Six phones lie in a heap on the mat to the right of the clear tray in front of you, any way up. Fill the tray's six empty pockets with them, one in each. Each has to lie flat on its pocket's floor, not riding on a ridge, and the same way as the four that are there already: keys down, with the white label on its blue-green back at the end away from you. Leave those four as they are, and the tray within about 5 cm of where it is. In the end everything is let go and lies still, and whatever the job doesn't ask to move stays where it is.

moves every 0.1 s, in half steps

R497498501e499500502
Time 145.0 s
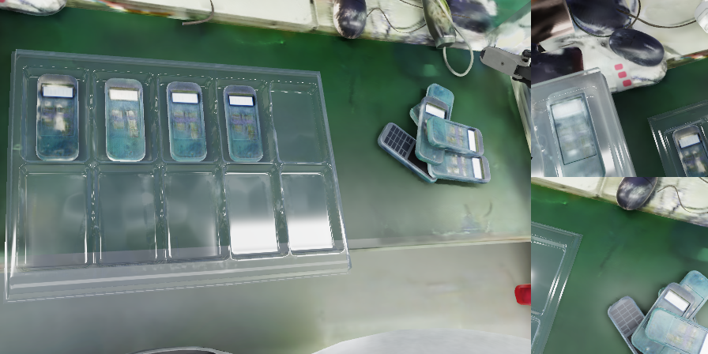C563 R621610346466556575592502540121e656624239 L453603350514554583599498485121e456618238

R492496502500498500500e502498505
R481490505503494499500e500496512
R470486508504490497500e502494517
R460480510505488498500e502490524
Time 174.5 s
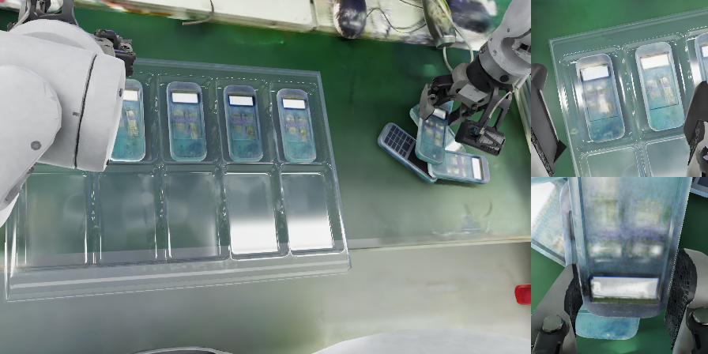C563 R640674350497599489403500522054e635561295 L494630331503573568600500495077e445611231

R497500501500500500460
R497484501
R499470502
R501454503
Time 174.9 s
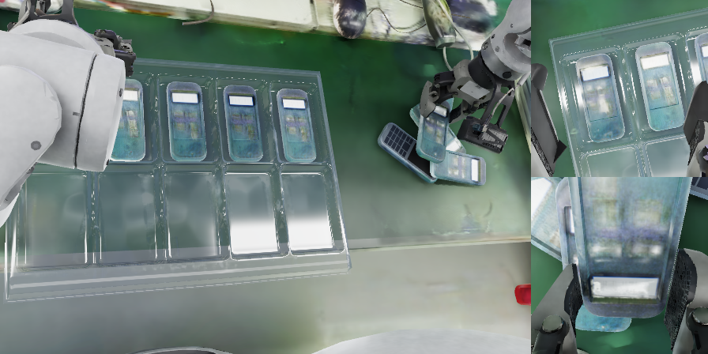C563 R638670350496599489402499522054e635559295 L494630331503573568600500495077e445611231

R506448501
R506466501
R508486502
R508498498
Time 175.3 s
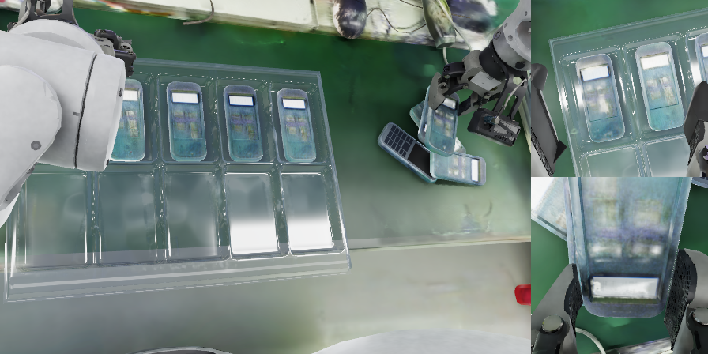C563 R638665351496599489402499522054e636554294 L494630331503573568600500495077e445611231

R506500497
R506500497
R507498499
R506498501
hold
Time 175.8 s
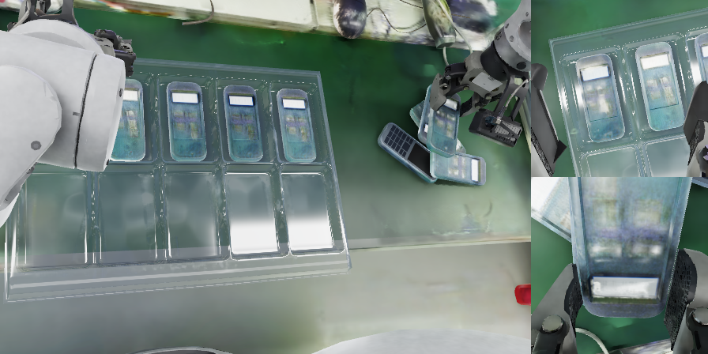C563 R639665351497599489402499522054e636554294 L494630331503573568600500495077e445611231

hold
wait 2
R484488488500496500490
R467476477502490501490
R449474469502486501490
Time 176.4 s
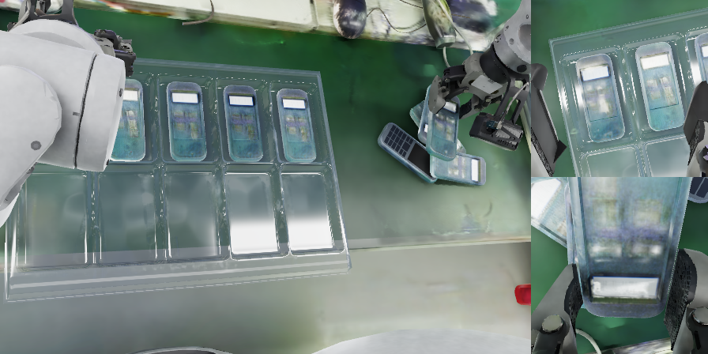C563 R636663347497599489402499518054e636549293 L494630331503573568600500495077e445611231

R440478464500486500490
R435486461500488500490
R435490461500490500490
R432494462499490502490
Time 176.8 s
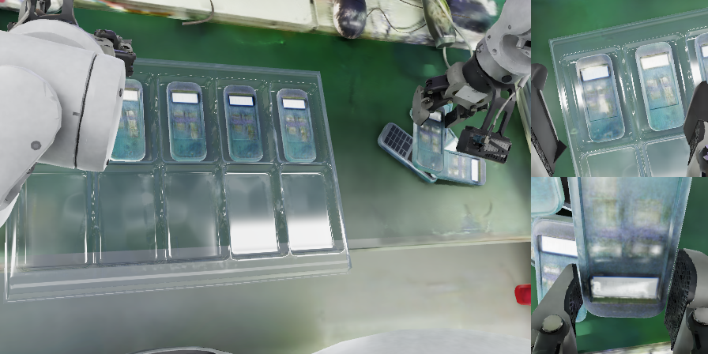C563 R624660340499599489401500512054e634541291 L494630331503573568600500495077e445611231

R432496462501488503490
R433500460502490501490
R431500459499490502490
R431502459499490502490
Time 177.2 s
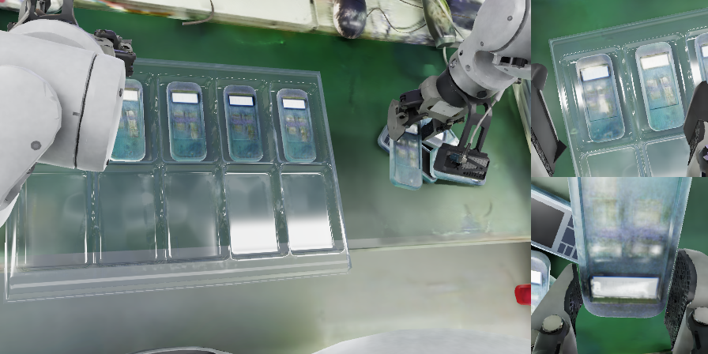C563 R612661332499599489400499505054e631537290 L494630331503573568600500495077e445611231

R433504460500490500490
R434508458500490500490
R434508458499490502490
R434510458499490502490
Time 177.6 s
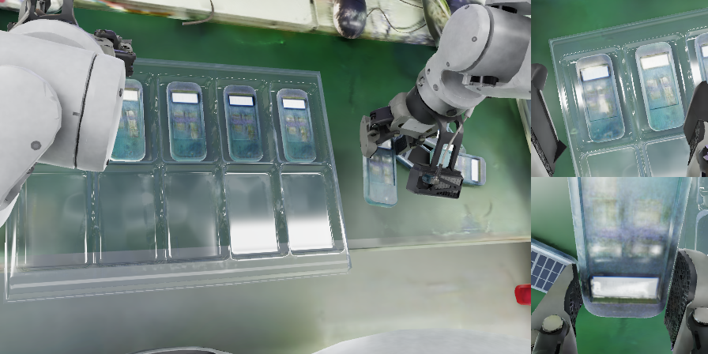C563 R601662324499599489400499500054e626535290 L494630331503573568600500495077e445611231

R434512458500490500490
R434516458500490500490
R436520455499488502490
R438524456499488502490
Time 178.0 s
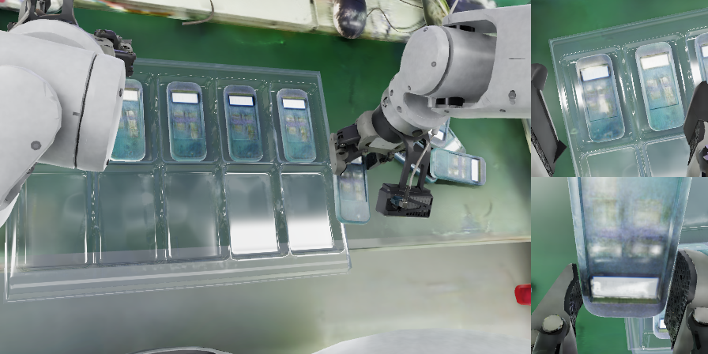C563 R589665317500600490400499493054e621536292 L494630331503573568600500495077e445611231

R439528457498488499490
R446538461498486499490
R453546465499486502490
R473546478499492502490
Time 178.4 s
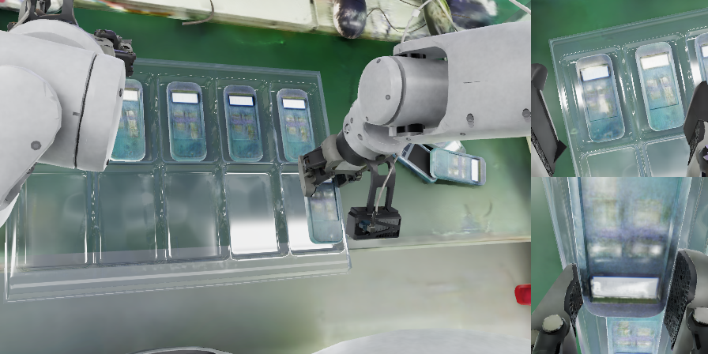C563 R580672311501599490401499486054e615541294 L494630331503573568600500495077e445611231

R485544489
R493534496
R496526495
R497514496500498500514
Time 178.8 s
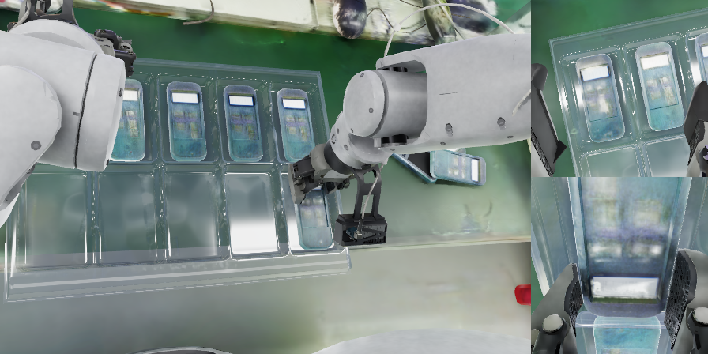C563 R579678310501599490401499485054e613546296 L494630331503573568600500495077e445611231

R497506496500498500506
R497502498500498500505
R497502498
R497502498
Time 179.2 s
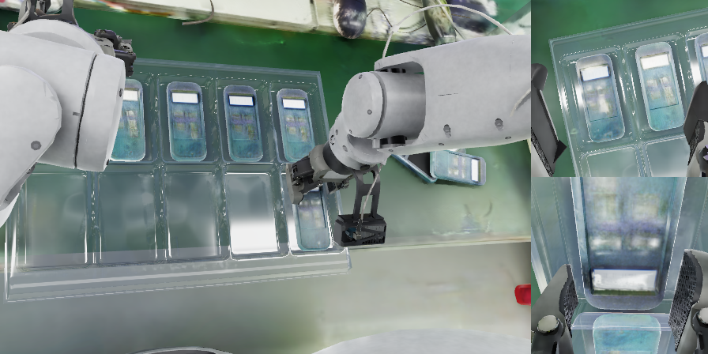C563 R579678310501599490401499485060e613546296 L494630331503573568600500495077e445611231

R497502496
hold
R498486499
R498470499
R499454502
R498448503
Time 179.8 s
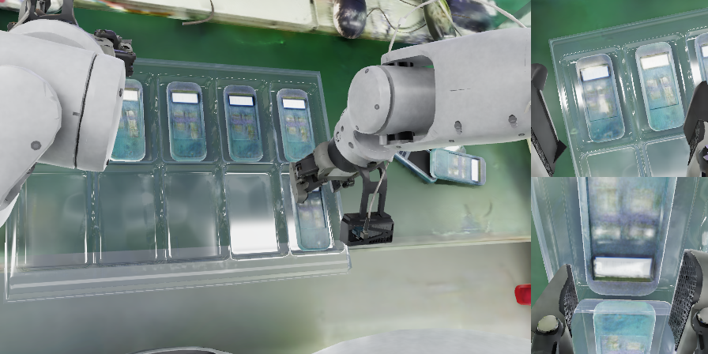C563 R579673310501599490401500484060e614542294 L494630331503573568600500495077e445611231

R498466503
R498486503
hold
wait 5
R516486509497502501505
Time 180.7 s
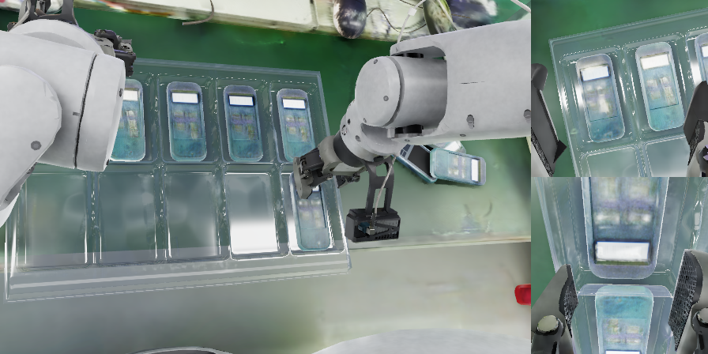C563 R579669310501599489401499484061e615539293 L494630331503573568600500495077e445611231

R531470518497506501505
R550468533500506500508
R557472537500506500506
R563478540498506499508
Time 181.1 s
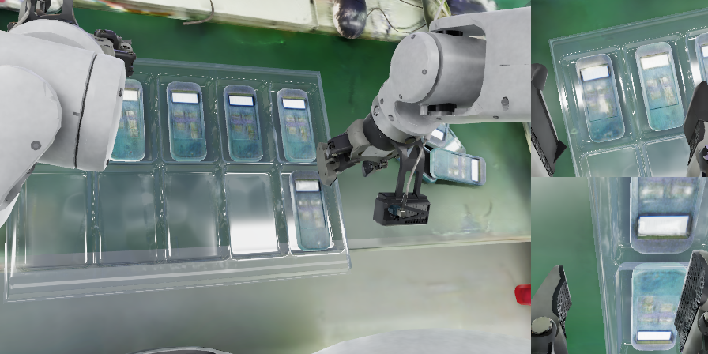C563 R588664315500599487401499488070e620535291 L494630331503573568600500495077e445611231

R564480541498504499505
R564484541500504500500
R564486541500506500500
R565488539
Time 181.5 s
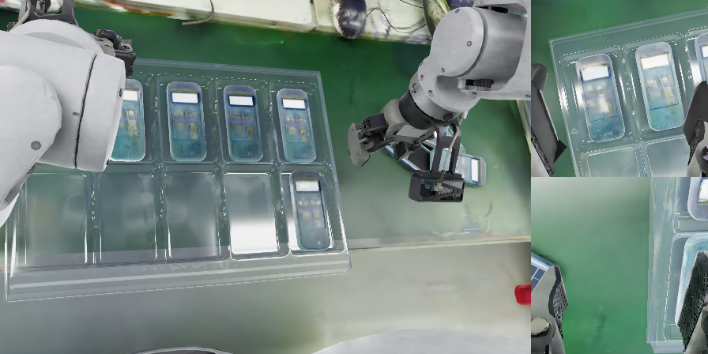C563 R600660322500599486400498490073e626534290 L494630331503573568600500495077e445611231

R567490540501504498500
R567494540499504497500
R567494540498504499500
R566498537498504499500
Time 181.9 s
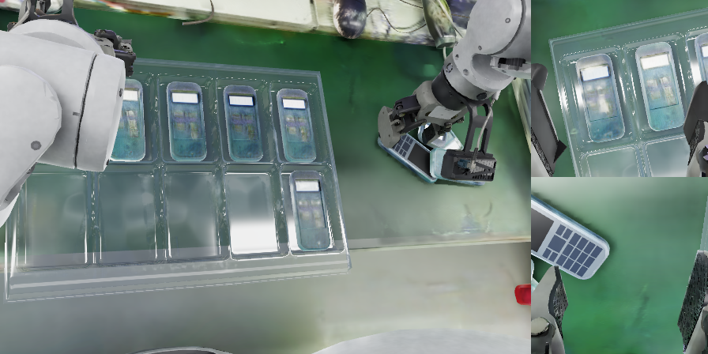C563 R612658330500599485400499493073e630536290 L494630331503573568600500495077e445611231

R567500536498506499500
R566502537
R568504538498504499500
R567508536
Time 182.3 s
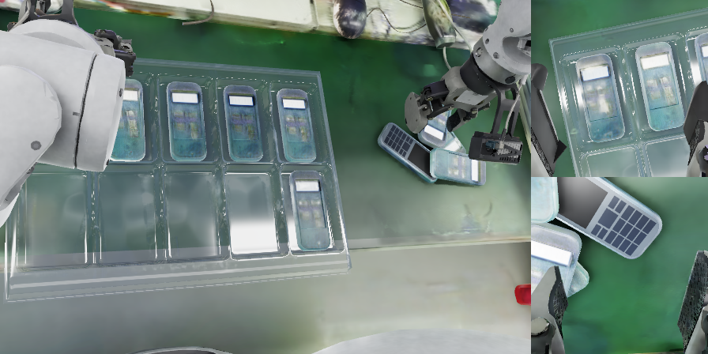C563 R624658337499599483400498495073e633540291 L494630331503573568600500495077e445611231

R567510536498504499500
R544508520
R540510518499504497500
R538512519
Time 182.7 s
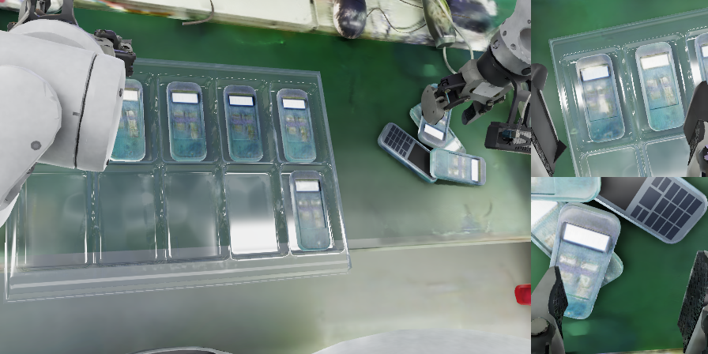C563 R633659342499598482400498498073e635545292 L494630331503573568600500495077e445611231

R543512522498504499500
R528510511
R523512508
R518512508
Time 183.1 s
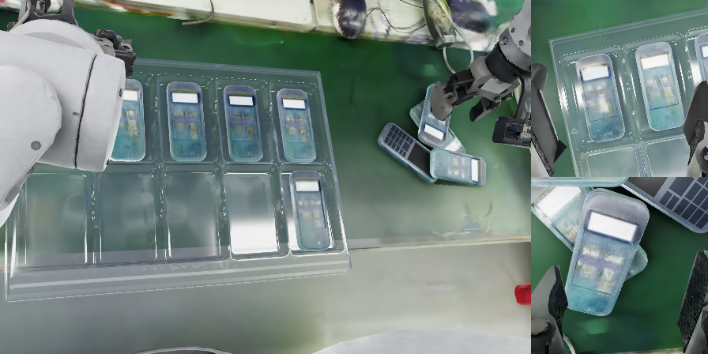C563 R638661345499598482400499499073e636550293 L494630331503573568600500495077e445611231

R518512508498502499500
R515512506
R513512505
R511510504
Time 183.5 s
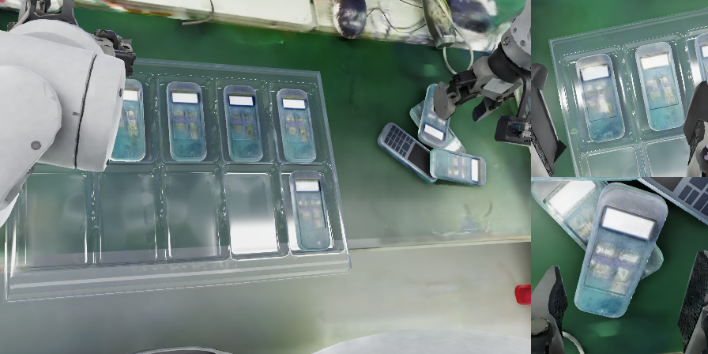C563 R641663346499598481400499500073e636553294 L494630331503573568600500495077e445611231

R509508505500502500500
R509508505
R507508504
R504506500
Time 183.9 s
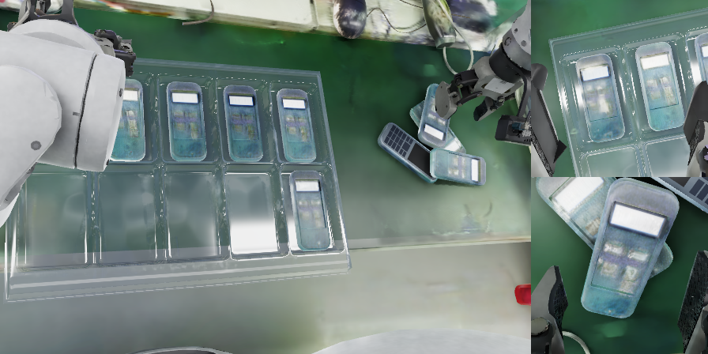C563 R643664347499598481400499501073e636556294 L494630331503573568600500495077e445611231

hold
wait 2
R500516504503514499500
R498530508507530499500
R499540506508536498500
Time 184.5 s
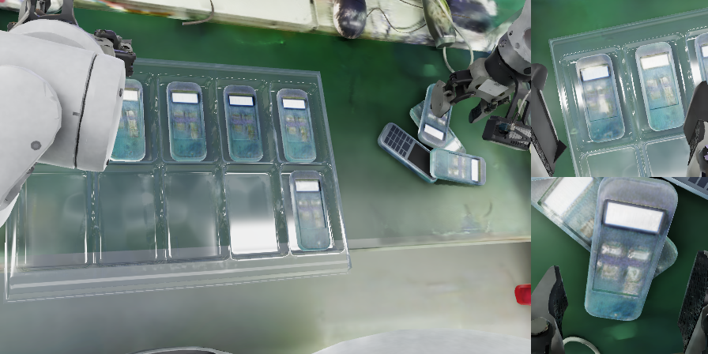C563 R642667349497599485401499515073e637558294 L494630331503573568600500495077e445611231

R500542504508536498500
R499542502505524498500
R498540499503514499500
R500530500500508500500
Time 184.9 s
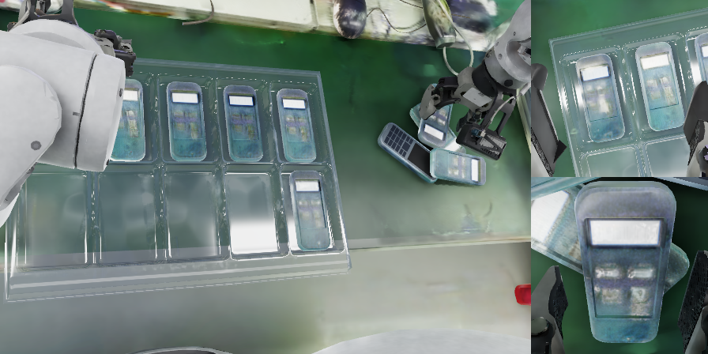C563 R642675349496599489405499530073e638562294 L494630331503573568600500495077e445611231

R501522498
R503512499500500500460
R500504500500498500460
R499500502501500498460
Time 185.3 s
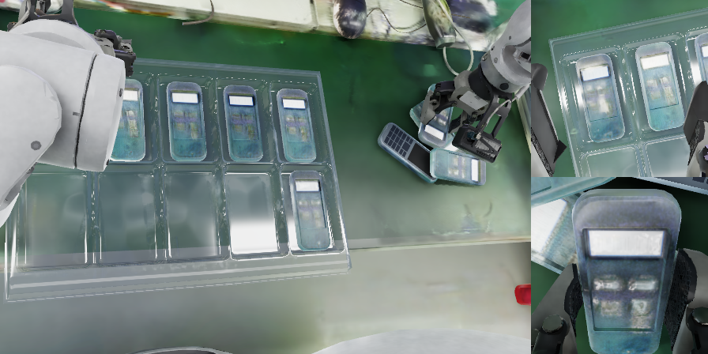C563 R642677349496599489405499531054e638564295 L494630331503573568600500495077e445611231

R500502500500500500460
R500500500500500500460
R499500502500500500460
R500486500
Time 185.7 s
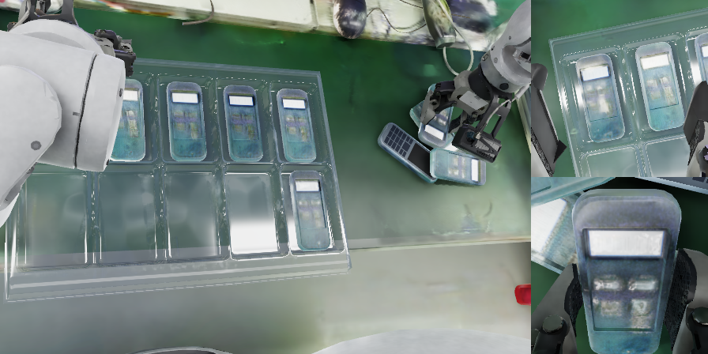C563 R642677349495599489405499531054e638563295 L494630331503573568600500495077e445611231

R500470500
R501454503
R505448503
R503466502
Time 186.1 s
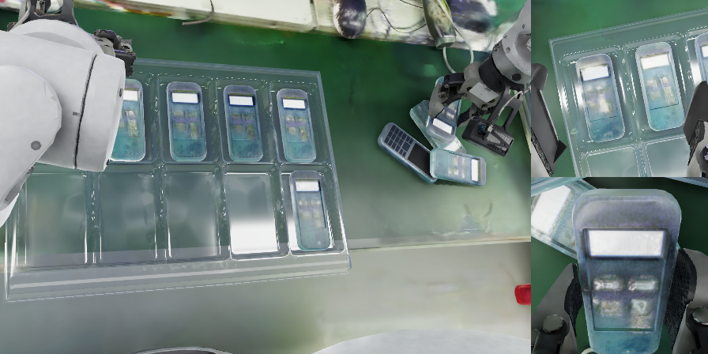C563 R642669349495599489405499531054e638558294 L494630331503573568600500495077e445611231

R504486500
R505498498
R505498498
R506498501
R504498500
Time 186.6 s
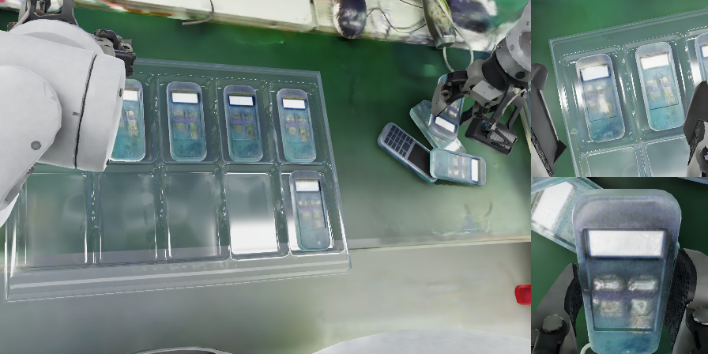C563 R642668349495599489405499531054e639556294 L494630331503573568600500495077e445611231

R504498500
hold
hold
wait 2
R491494495500514500490
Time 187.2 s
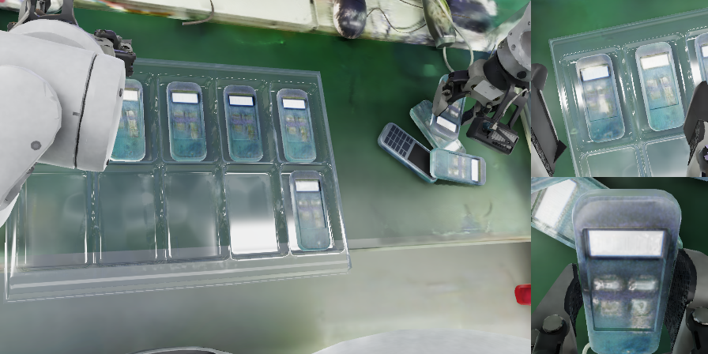C563 R642668349496599489406500533054e639556293 L494630331503573568600500495077e445611231

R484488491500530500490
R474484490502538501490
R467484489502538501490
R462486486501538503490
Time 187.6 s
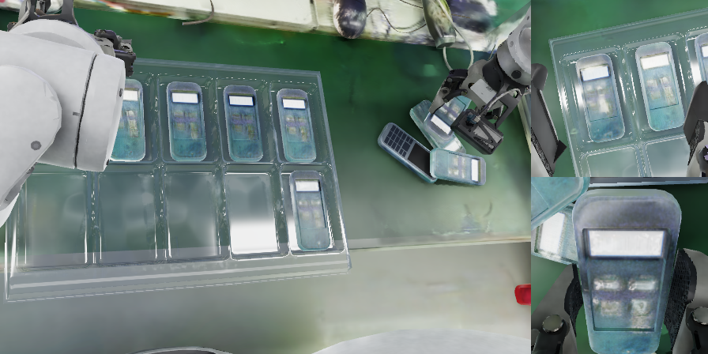C563 R638666346494599491418500557050e641551291 L494630331503573568600500495077e445611231

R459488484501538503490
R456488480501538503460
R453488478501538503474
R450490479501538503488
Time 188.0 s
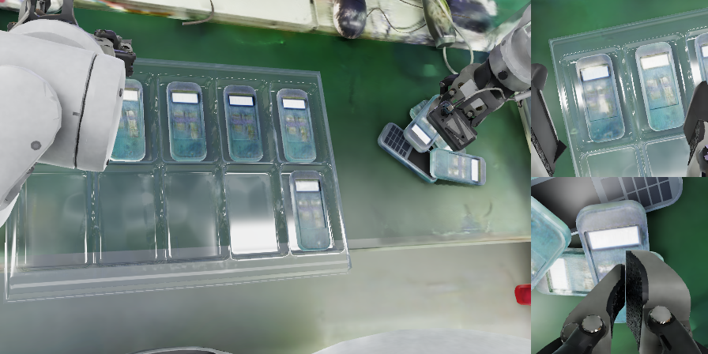C563 R630664342491599494437500578000e645547289 L494630331503573568600500495077e445611231

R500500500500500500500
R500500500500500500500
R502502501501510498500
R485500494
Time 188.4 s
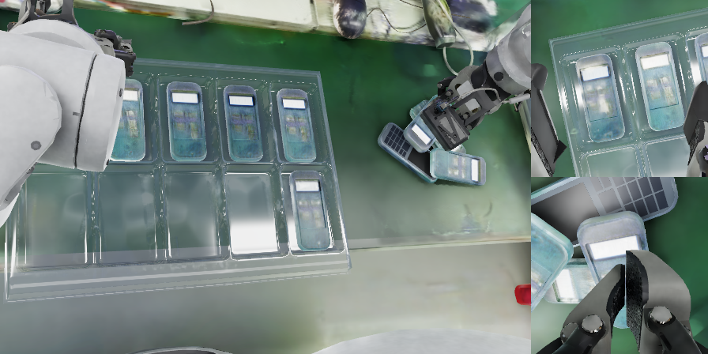C563 R630664342491599494440500580000e646547288 L494630331503573568600500495077e445611231

R496498503
R496498503
R496498503
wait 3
R505488503494494506540
R512474507490486510540
R528482516489484512540
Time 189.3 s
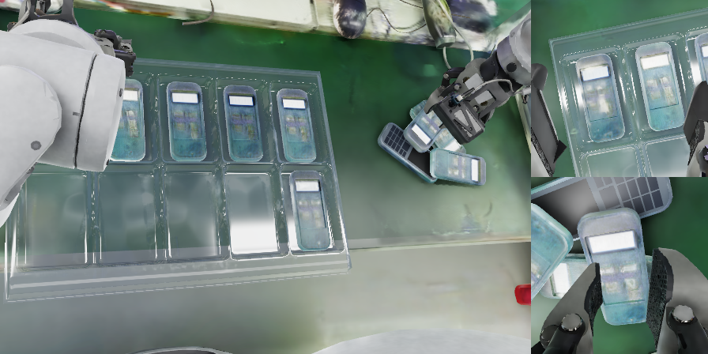C563 R630660343485598488435499576035e645548289 L494630331503573568600500495077e445611231

R529496514489484512540
R528506511492488507534
R521512507494492503521
R513514505494492503507
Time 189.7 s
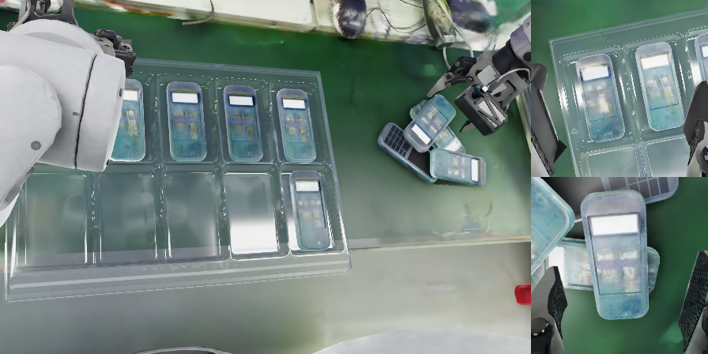C563 R634660345479596481429498571074e643554291 L494630331503573568600500495077e445611231

R511516501494492503500
R508516502496494503500
R508516502496494503500
R508516502494494503500
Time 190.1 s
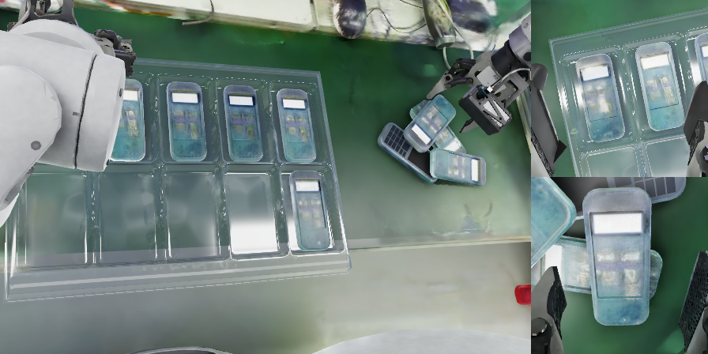C563 R635662345477595477426498567075e641560293 L494630331503573568600500495077e445611231

R508514502495496502500
R504510500
R501504498
hold
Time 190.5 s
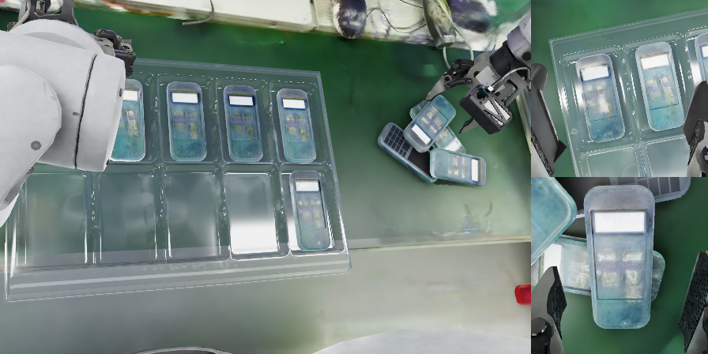C563 R636663346476594476425499567075e640563294 L494630331503573568600500495077e445611231

hold
R510514506511498488500
R518526513523498479500
R514534508522500481500
R509540505520500484500
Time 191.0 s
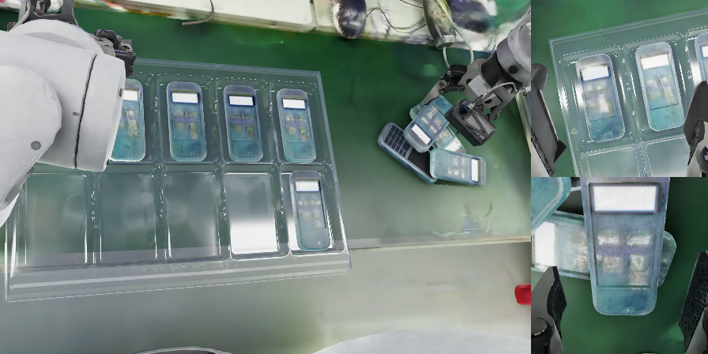C563 R640670349491599490424499565075e641558293 L494630331503573568600500495077e445611231

R500540500509500492500
R496534495
R498528499
R497522498
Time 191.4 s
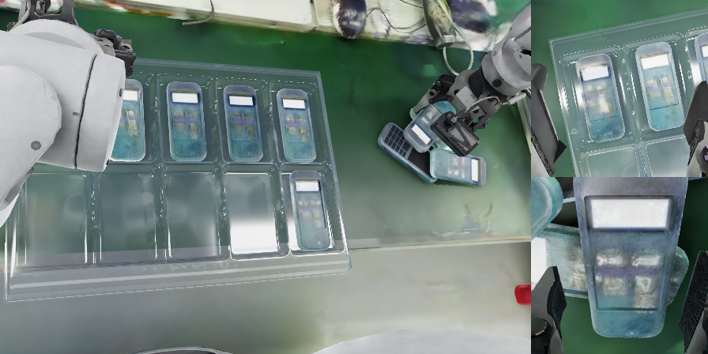C563 R640676348493599492424500565075e642561293 L494630331503573568600500495077e445611231

R496512500501500503460
R497504501502500501460
R499502502500502500460
R500500500500502500460
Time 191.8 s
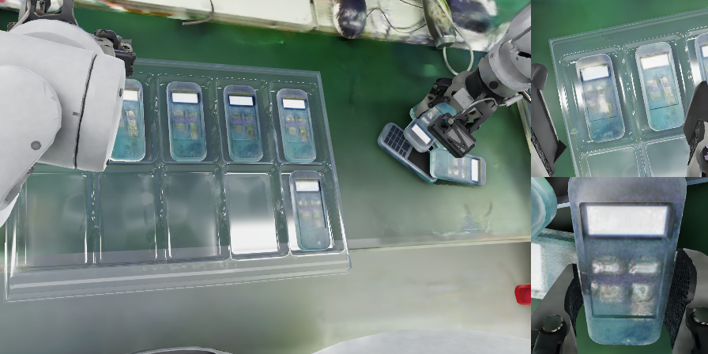C563 R640677348492599492424499565054e641562293 L494630331503573568600500495077e445611231

R500500500500500500460
R498500499500500500460
R498486499
R498470499
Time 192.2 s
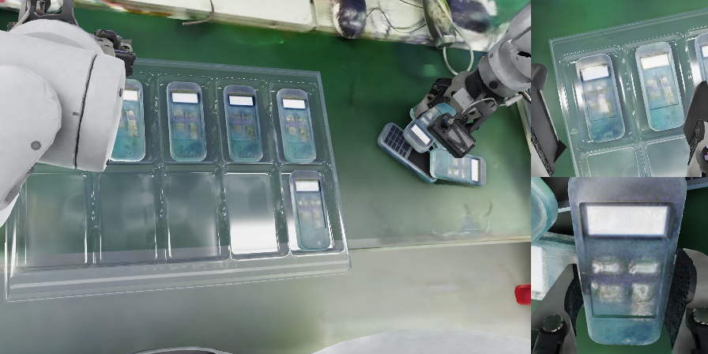C563 R639675348492599492424499565054e642560293 L494630331503573568600500495077e445611231

R503454504
R505448503
R506468501
R504488500
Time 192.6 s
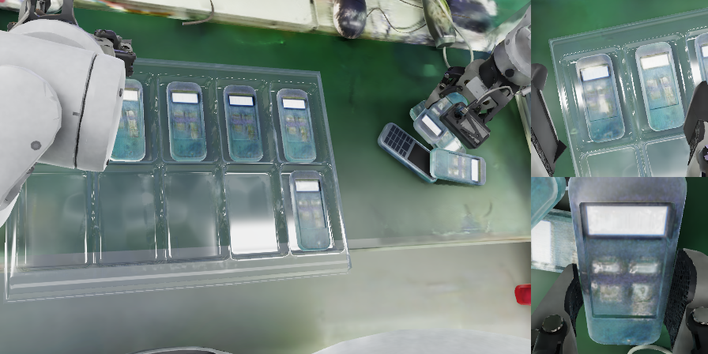C563 R639668348492599492424499565054e643555292 L494630331503573568600500495077e445611231

R505498498
R504498500
R504498500
R504498500
hold
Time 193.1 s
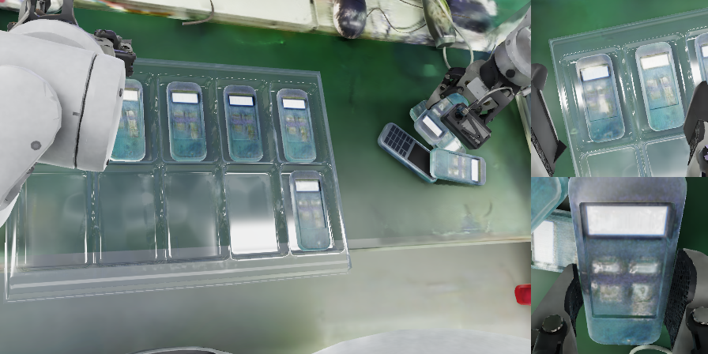C563 R639668348492599492424499565054e643554291 L494630331503573568600500495077e445611231

hold
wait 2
R491494495500516500490
R483486490500530500490
R468482487501536503490
